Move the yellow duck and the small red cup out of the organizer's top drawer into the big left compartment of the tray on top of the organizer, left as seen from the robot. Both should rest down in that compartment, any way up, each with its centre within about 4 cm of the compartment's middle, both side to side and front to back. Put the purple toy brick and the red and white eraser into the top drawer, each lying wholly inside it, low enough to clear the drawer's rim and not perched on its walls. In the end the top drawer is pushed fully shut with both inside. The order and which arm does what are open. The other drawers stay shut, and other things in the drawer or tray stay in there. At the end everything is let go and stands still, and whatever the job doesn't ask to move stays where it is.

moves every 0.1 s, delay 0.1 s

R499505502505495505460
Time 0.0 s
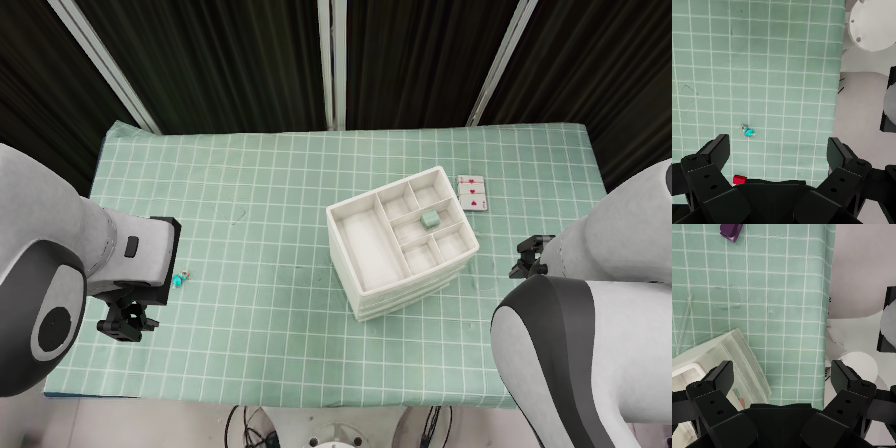C568 R561648277499600498498498400085e558562159 L437646284502600501496501400085e431562165

R498511504509491509460
R498515503512489512460
R497515503511489512460
R495512505511489512468
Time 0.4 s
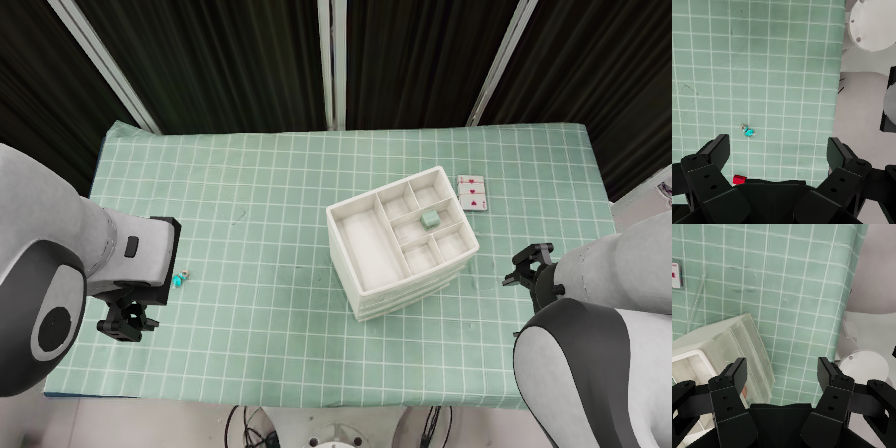C568 R560652279484598511512513402053e562564155 L437646284502600501496501400085e431562165

R497513505511489512477
R496513505512489512487
R496513504512489512500
R496513505511489512500
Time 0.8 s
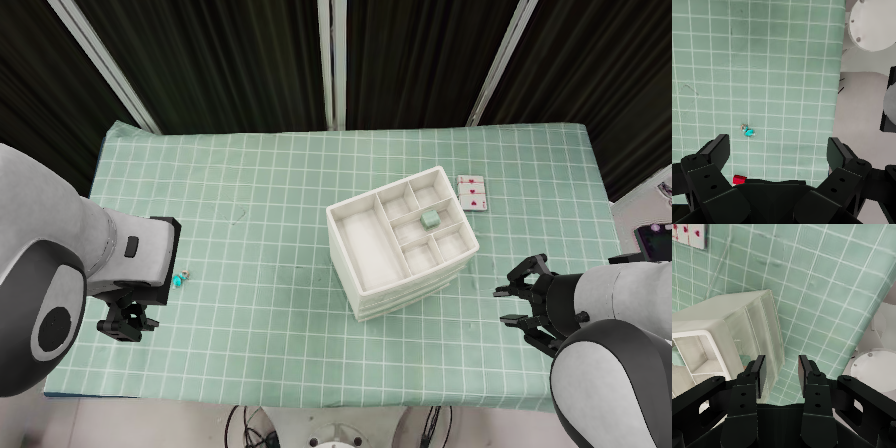C568 R559658280466591523524532408030e570566153 L437646284502600501496501400085e431562165

R497512505511489512500
R497512506511489512500
R497513506511489511500
R497514506511489511500
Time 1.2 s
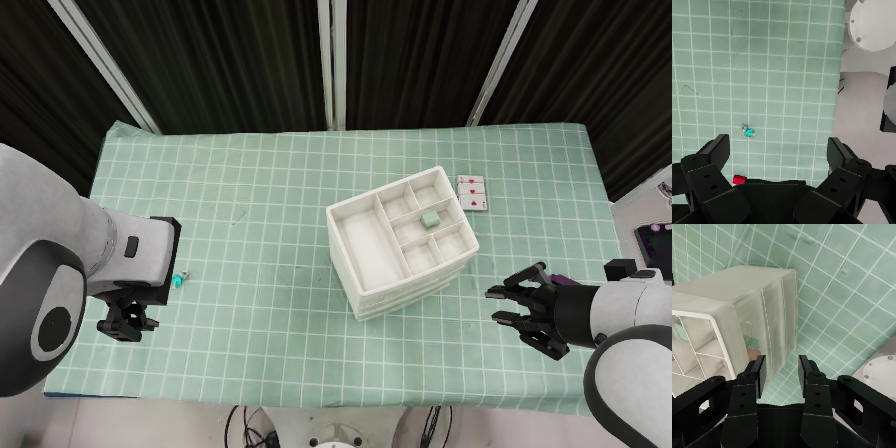C568 R557663282447580529532551420030e581568154 L437646284502600501496501400085e431562165

R498513506511489512500
R498513505511489512500
R499512506511490512500
R499513506511490511500
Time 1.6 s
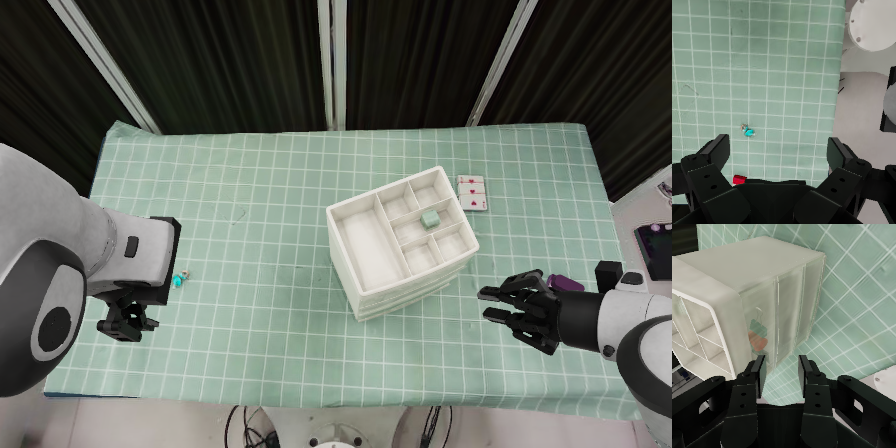C568 R556668284430564531533568435030e595571160 L437646284502600501496501400085e431562165

R499513506511489511500e532508526
R499512506511489512500e532510528
R500512507511489512500
R500513506511489512500
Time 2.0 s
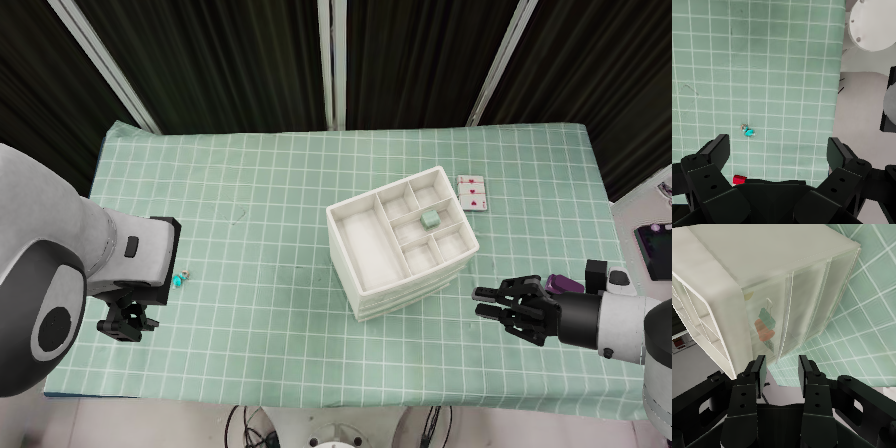C568 R555673285416547528530583453030e609577169 L437646284502600501496501400085e431562165

R498512505511489512500
R499512505511489511500
R500513505511489511500
R501513505511488511500
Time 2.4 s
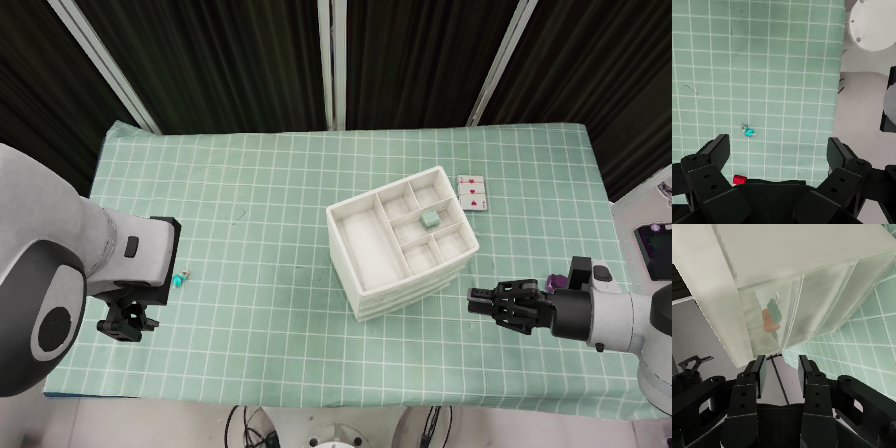C568 R554677287406528520522593472030e622589179 L437646284502600501496501400085e431562165

R501514505511488511500
R501512504510490510500
R501510504508492509500
R501508502506493507500
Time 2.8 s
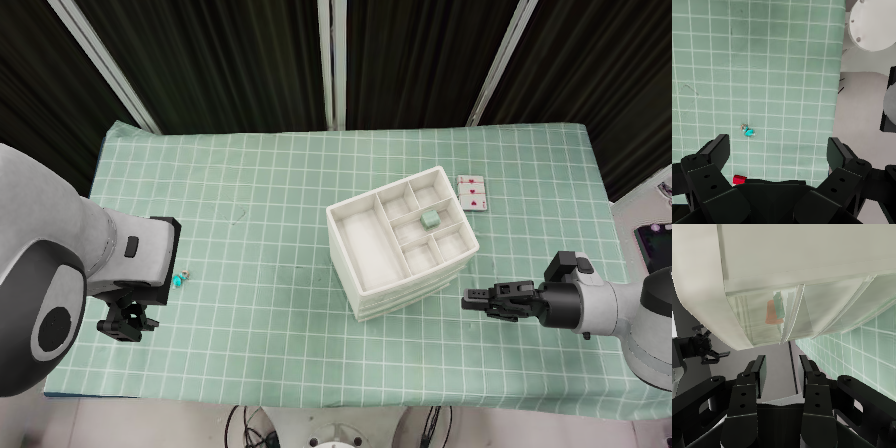C568 R553682288401511509510599488030e632602187 L437646284502600501496501400085e431562165

R502505502503496503500
R501505502504496503500
R500505501505495504500
R500508502506494506500
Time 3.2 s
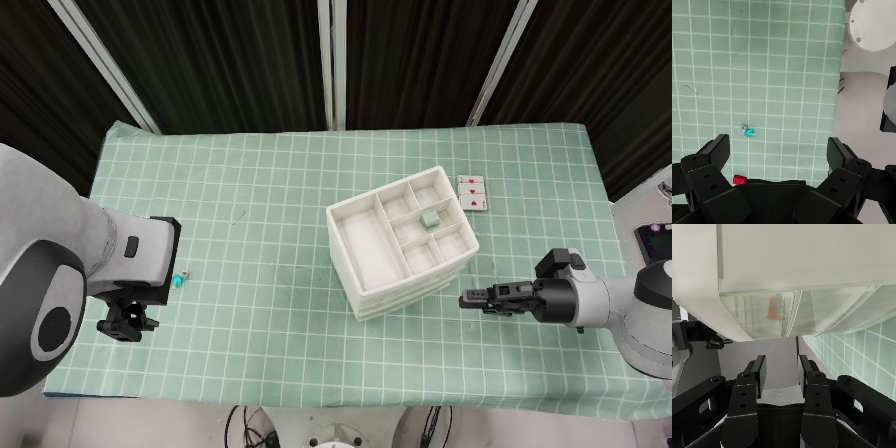C568 R553683288400505503505600495030e635610191 L437646284502600501496501400085e431562165

R500509504505494506500
R501504501503496503500
R502501501
R502500499
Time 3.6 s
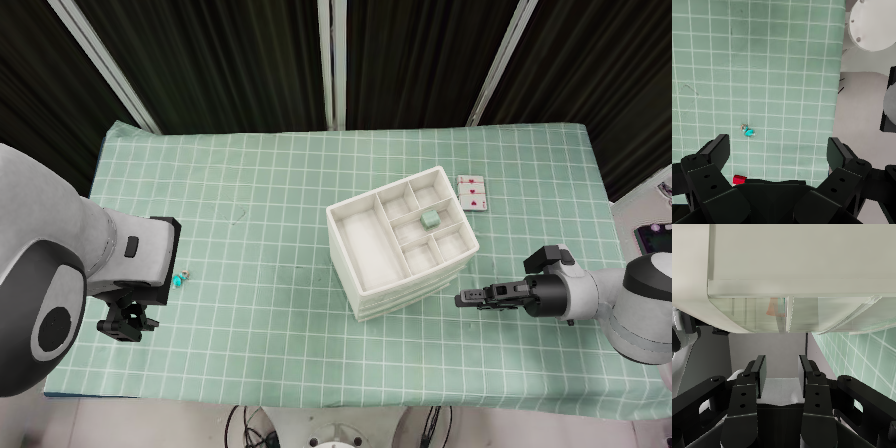C568 R553686290400499497499600500030e637617195 L437646284502600501496501400085e431562165

hold
hold
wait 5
R495500506
R490500510
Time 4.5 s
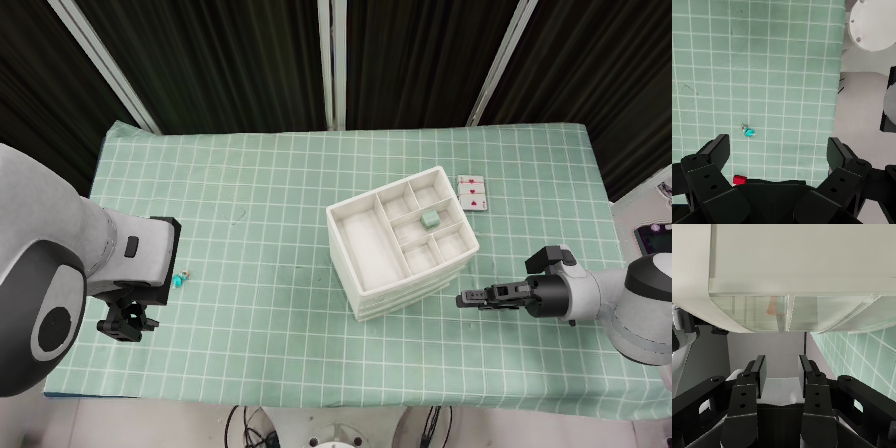C568 R553686289400500497500600500030e637617196 L437646284502600501496501400085e431562165

R488500513
R490500512
R495500509
R496499507
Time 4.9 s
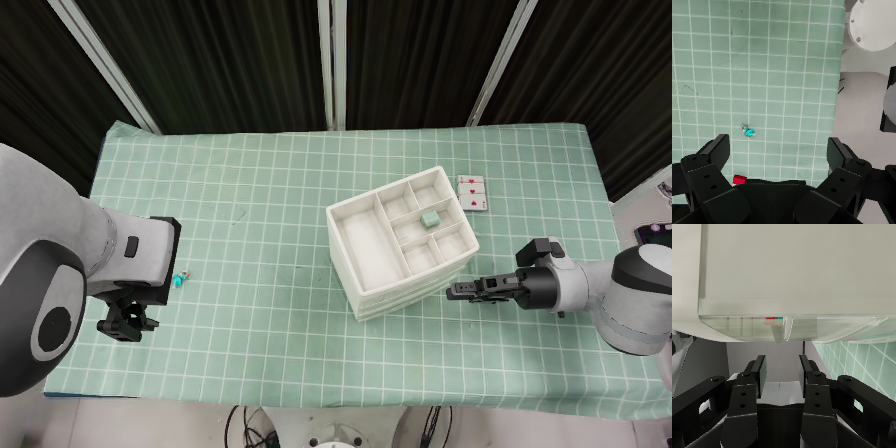C568 R549686293400500497500600501030e637618199 L437646284502600501496501400085e431562165

R495499508
R496499507
R497499508
R497499508
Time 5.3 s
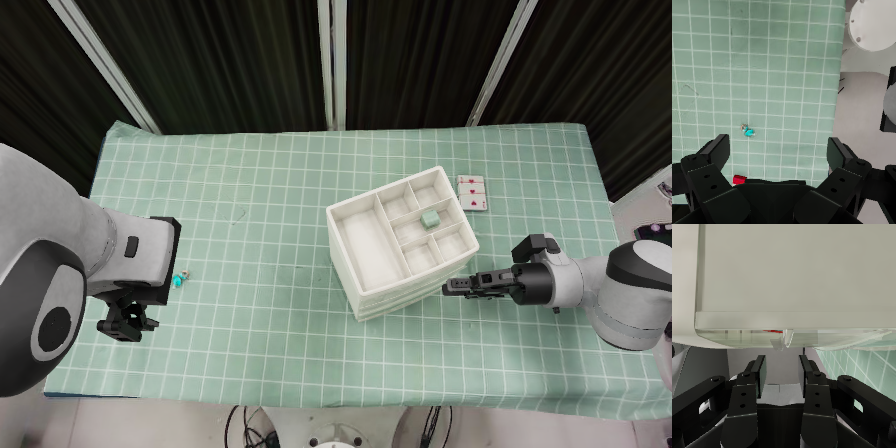C568 R547686295400501497501600501030e638619201 L437646284502600501496501400085e431562165

R498499507
R498499504
R500499502
R500499502
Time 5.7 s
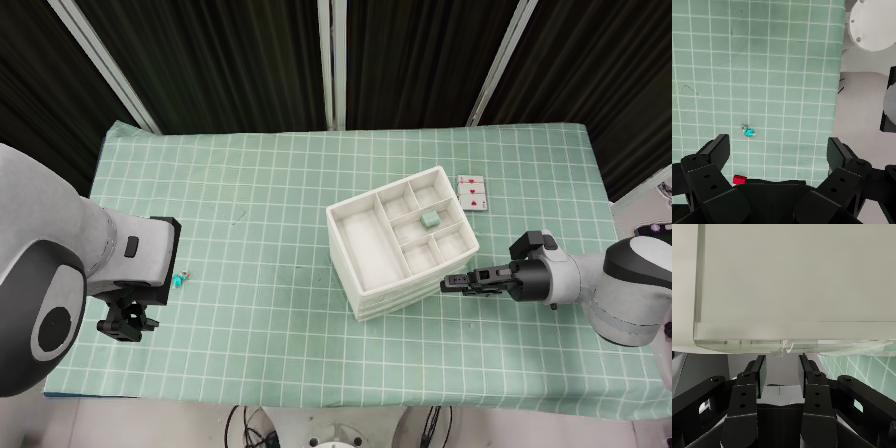C568 R547686296400500497500600500030e638619202 L437646284502600501496501400085e431562165

R500499502
R500499502
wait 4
R500500500499500500470
R500500500499500500470
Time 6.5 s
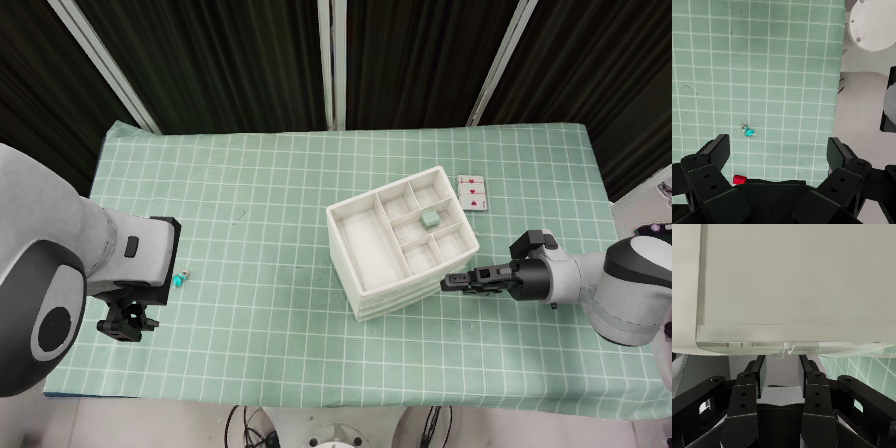C568 R547686297400500497500600500026e638619202 L437646284502600501496501400085e431562165

R500500500500500500474
R500500500500500500483
R500501500500500500490
R500501500500500500490
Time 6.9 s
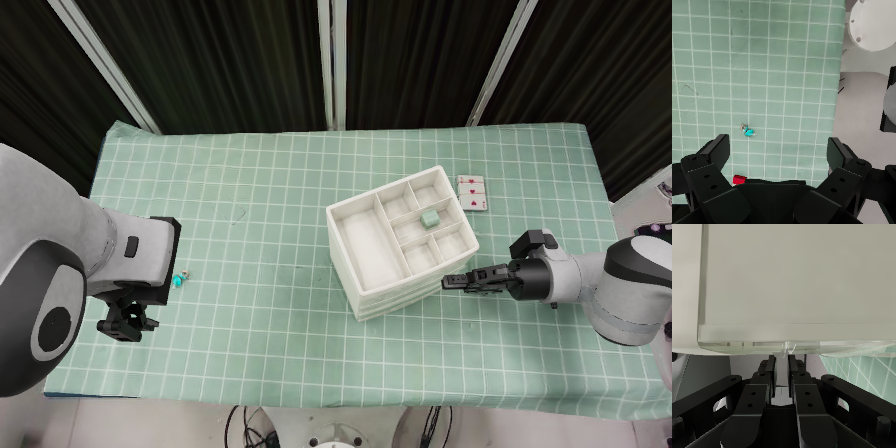C568 R547686297400499497499600500010e638619201 L437646284502600501496501400085e431562165

R500501500500500500490
hold
R502501494
R504501489
R506501482
R507502479
R510502473
R512502467
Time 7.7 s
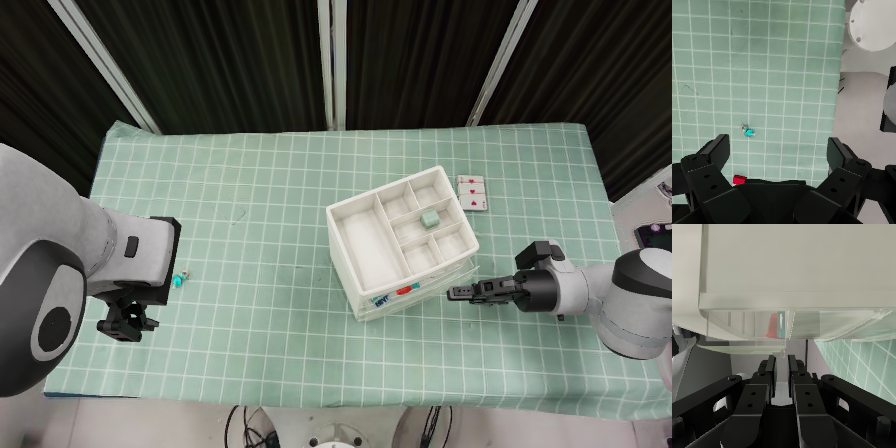C568 R550686289400499498499600500010e637617195 L437646284502600501496501400085e431562165

R509502476
R507502479
R506502483
R508502479
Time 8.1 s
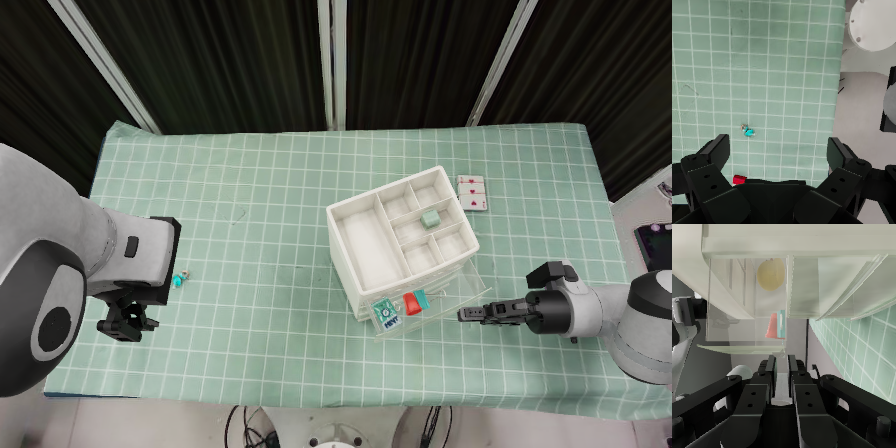C568 R553686281400499498499600500010e636614188 L437646284502600501496501400085e431562165

R506502483e497497482
R504502488e498500486
R503501491
R503501489
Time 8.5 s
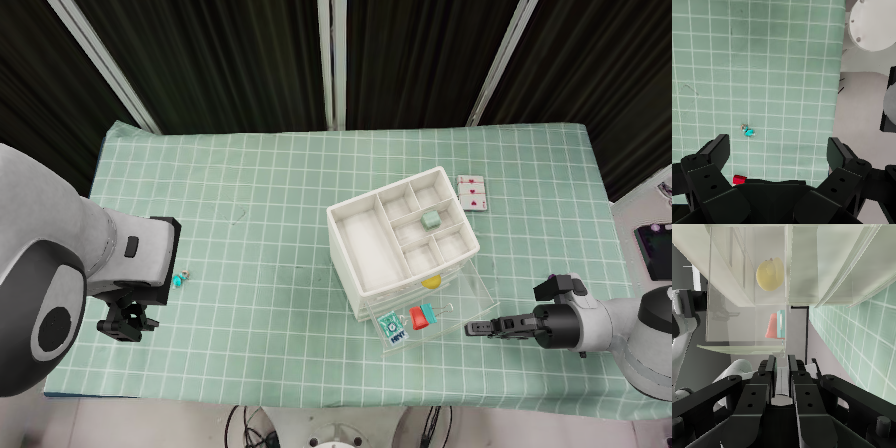C568 R555686276400499498499600500010e636613183 L437646284502600501496501400085e431562165

R503501490
R503501491
R502501491
R503501490
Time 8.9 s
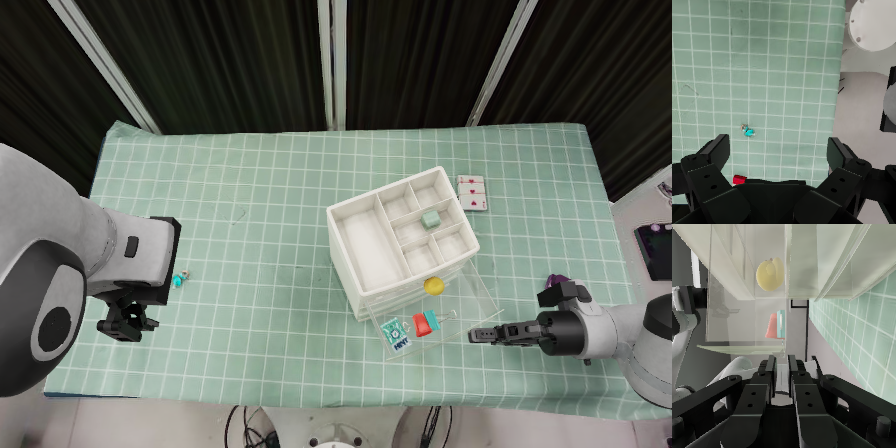C568 R556686273400499498499600500010e635612181 L437646284502600501496501400085e431562165

R503501490
R501501493
R500501497
R500501498
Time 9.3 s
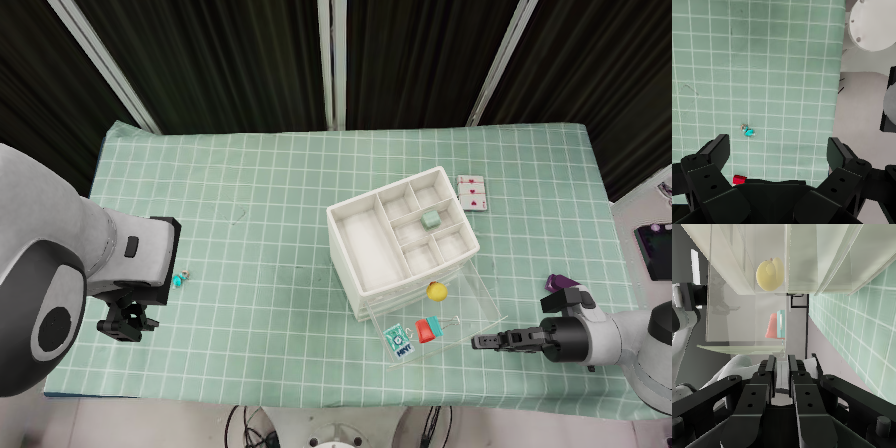C568 R557686271400499498499600500010e634611179 L437646284502600501496501400085e431562165

R500501498
R500501498
R500501498
R500501498
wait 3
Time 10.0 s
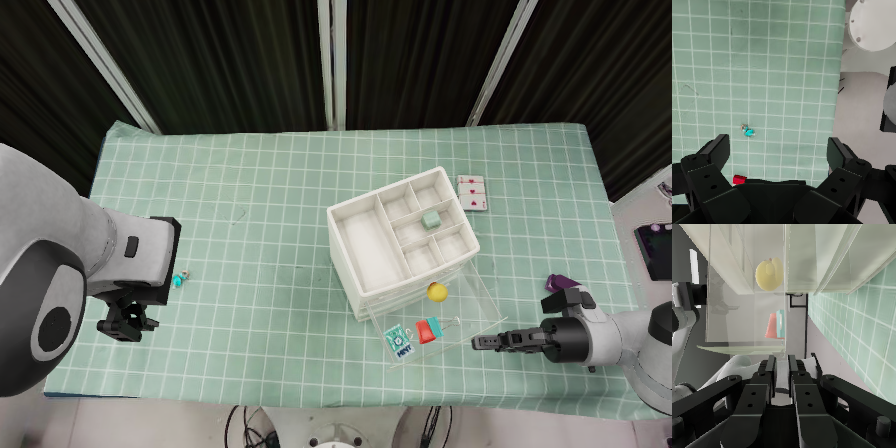C568 R557686271400500497500600500010e634611180 L437646284502600501496501400085e431562165

R499500499500500499540 L514502499500492500461
R500500500500500499540 L528505497500484500461
R512500500500501500540 L538507496500482501464
R524497500500501501537 L535507496500482500474
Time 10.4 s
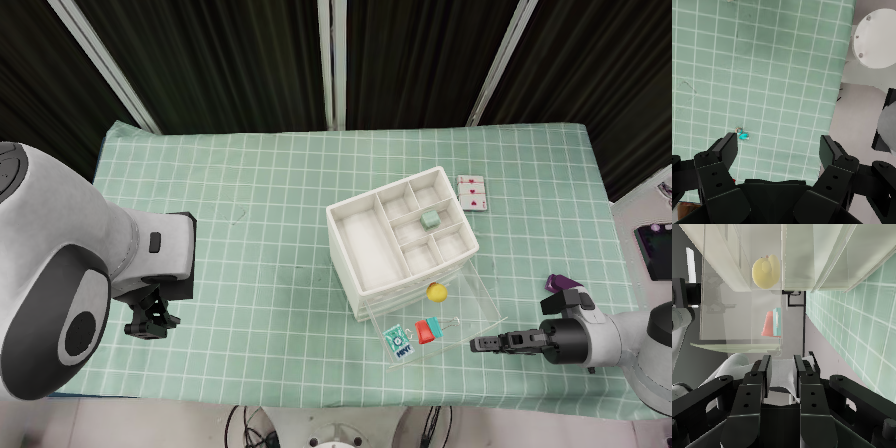C568 R558687270400501497501600500030e634610179 L446648283502600501514501401062e432562165

R535495505500500501528 L528505498500485500484
R535493510500500500519 L523505498500488500494
R533493515500499500510 L522505499500488500500
R520494511e504510503 L514503500500492500500
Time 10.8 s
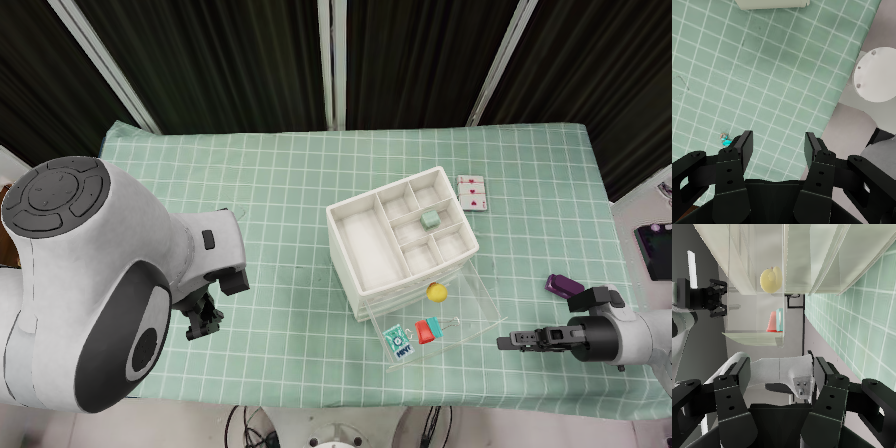C568 R572685273400502498502600500058e634611179 L456649282502600501534501406046e435562165

R520497511503498498500e504510504 L520504499500490500500
R522499512506496494500 L528505498499484500500
R526499512508494489500 L537507497499482500500
R520500511510492487500 L536506498500482500500
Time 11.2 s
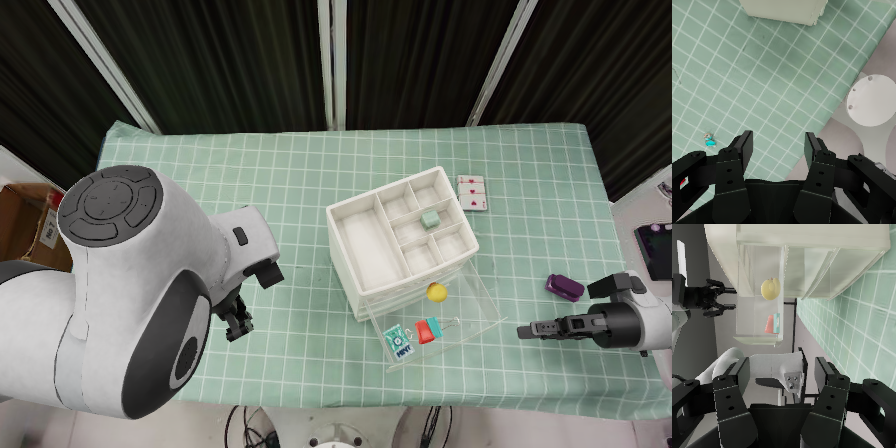C568 R581685277401511493510599507058e635611182 L467651280501600501552500415046e437562166

R513503508510492487500 L534506498500482500500
R514503509510492487500 L534506497500482500500
R517504509510493487500 L535507498499482500500
R516503509510493486500 L533506499500482500500
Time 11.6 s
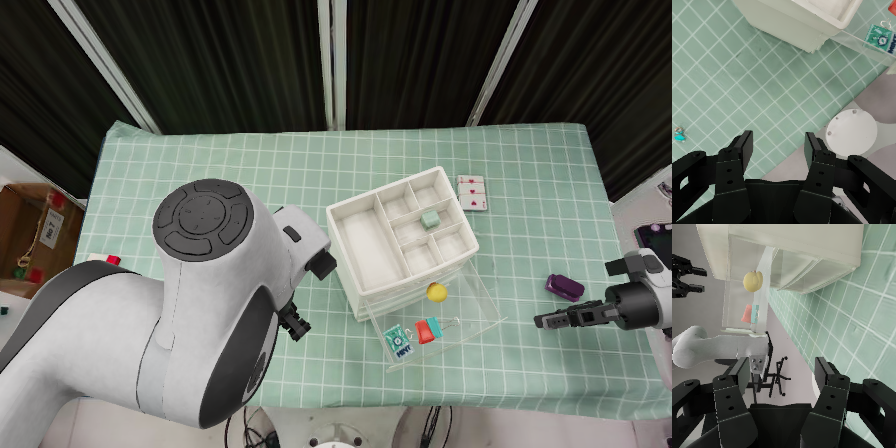C568 R587688280407532484528593524058e634606187 L481654279501600501573500432046e441561168

R515503509511492487500 L534506498499482500500
R515503509511492487500e497493503 L535506498500482500500
R516504510510493487500e497494501 L535506498499482500500
R515504509510493486500 L534507499500482500500
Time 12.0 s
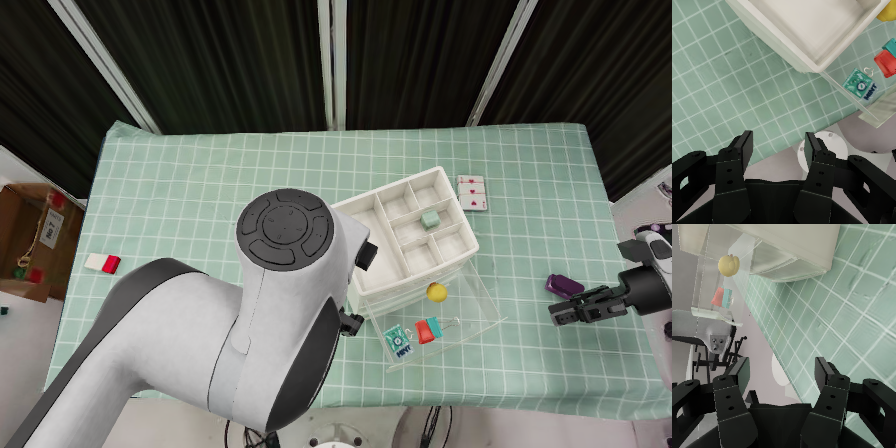C568 R594690283418553481542581542058e632601190 L495656277501600501589500454046e445560172

R515503508510493486500 L534506498500482500500
R514502508510493486500 L534506498500482501500
R514503508511493487500 L535506497499482500500
R515504508511492487500 L535507498499481500500
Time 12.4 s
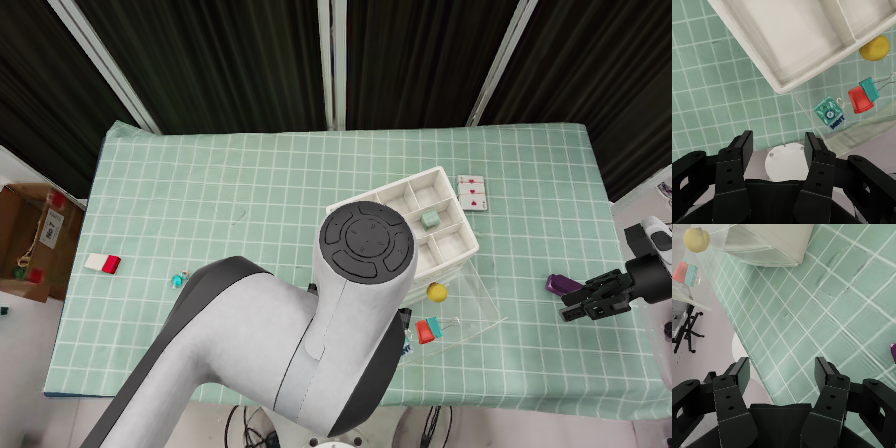C568 R601692287433572481552563558058e630596190 L509659276500600501598500480046e449559178

R515504508510493487500 L534507499499481500500
R515503509510493486500 L535507498500482500500
R514503509511493486500 L535506498500482500500
R514504507511493487500e495493491 L534506498500482501500
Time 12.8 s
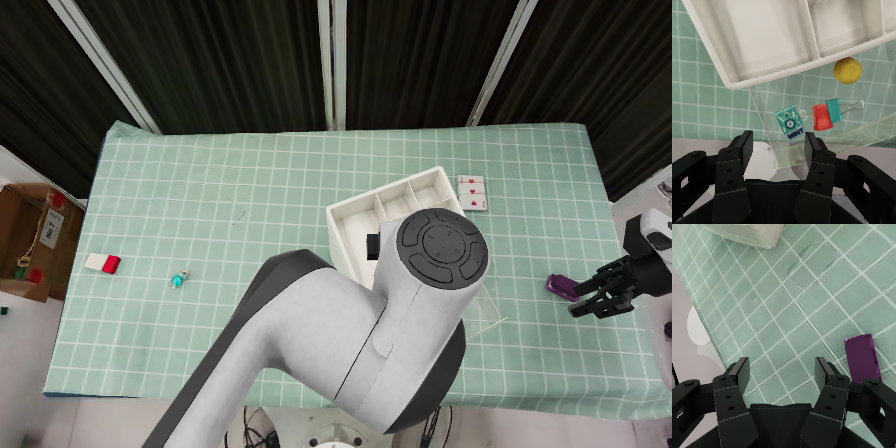C568 R607694290452586486555542572058e627592189 L523661274501600500600499508046e453558185

R513503507510493488500e497496491 L531506499500484501500
R512503506508495490500 L527504500500487500500
R509501506506496492500 L521504499499489500500
R505500503503498496500 L512503500500494500500
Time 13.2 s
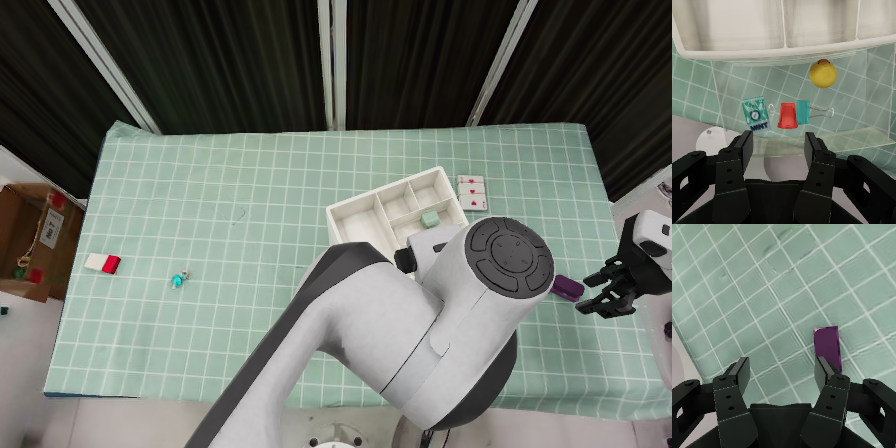C568 R613696293466594493553525581058e625590187 L534663273500600500596500529046e456557192

R506500504505497494500 L505501501
R509501506507496492500
R509502505507496491500
R504500502503498496500
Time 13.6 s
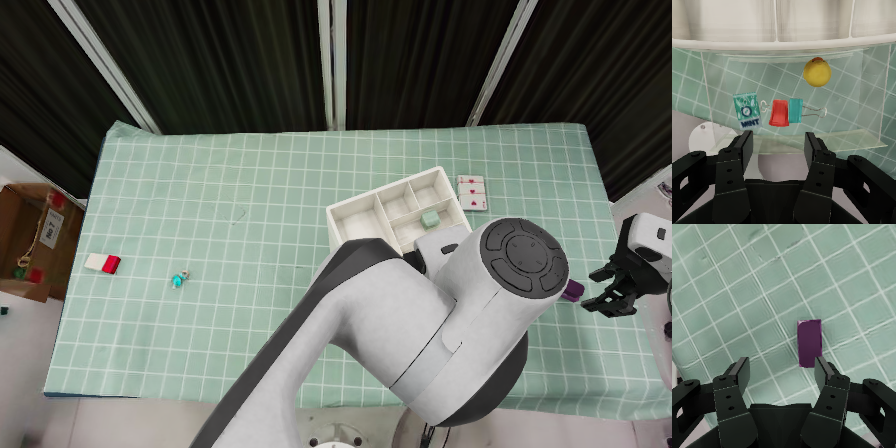C568 R616697294477597499550513585058e624588186 L535663273500600500595500530046e456557194

R504499503503499497500
R506500504504498495500
R507501505505497494500
R505501503505497494500
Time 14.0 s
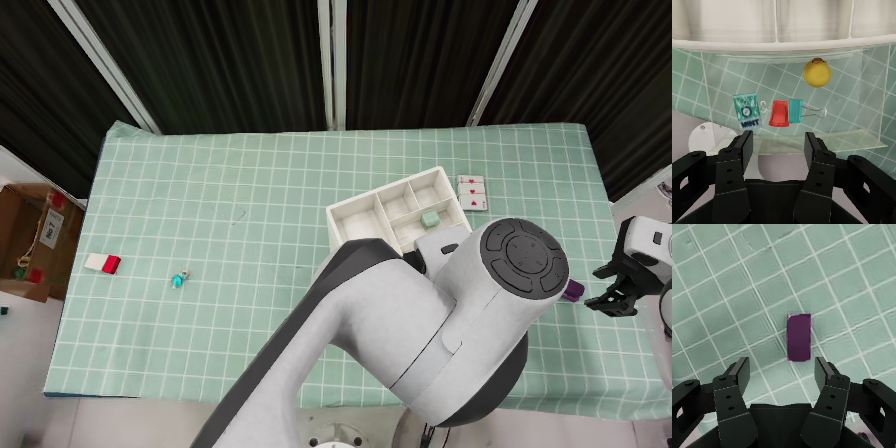C568 R618698296483599503548505588058e623586186 L535663273500600500595500530046e456557194

R506500504504498495500
R504500502502499497500
hold
hold
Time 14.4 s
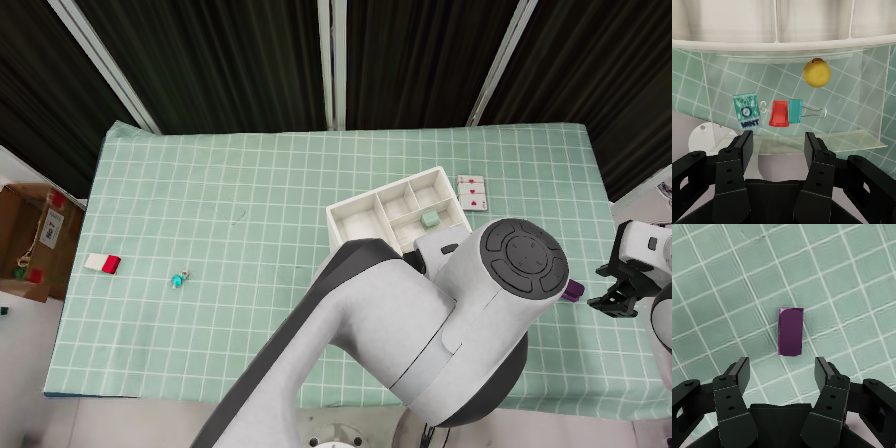C568 R620698296488599506545500589058e622585185 L535663273500600500595500530046e456557194

hold
hold
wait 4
R500514503500503501500 L499515499500501500500
R501526505501505501500 L499527499500502500500
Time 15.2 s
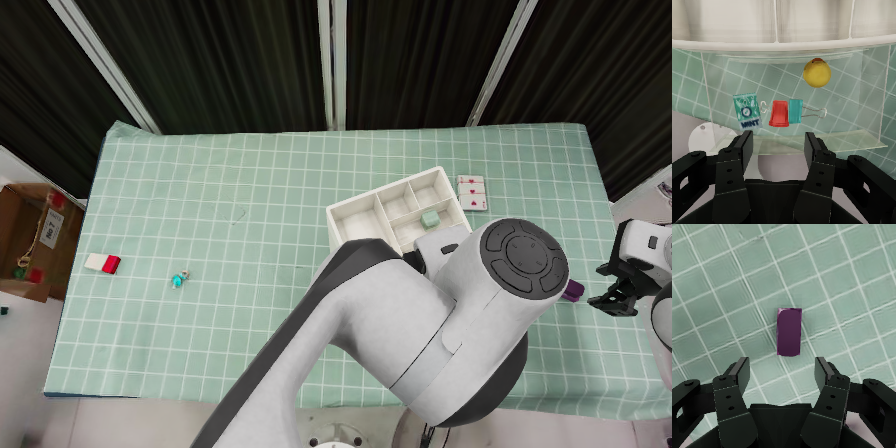C568 R620699297488599506548501588058e623586187 L535665273500600501596500529046e456557196

R501530507501504500500 L500531498499502500500
R499523505 L501522501
R500516503 L502515502
R499514502 L502515500
